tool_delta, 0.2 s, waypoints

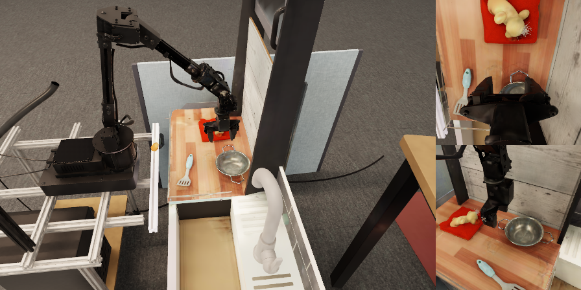R 12 552 593, -1 100 1, 99 1 16, 50. Camera 628, 0 70 71, 100 -1 0

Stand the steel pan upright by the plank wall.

R498480489502499501501
